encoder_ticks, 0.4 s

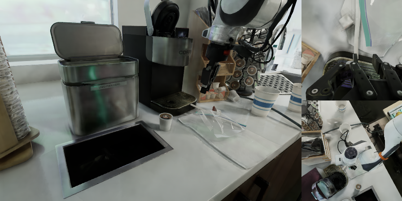R joints -3 10 1 -120 4 138 -26, 605 -10 118, 12 5 -99, -36 93 0, 34. Camera 252 482 318, 75 -52 -41, -56 -83 4
2012,2161,2064,686,2091,3613,1751,34

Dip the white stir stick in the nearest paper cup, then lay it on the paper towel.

2002,2189,2064,708,2107,3623,1724,34
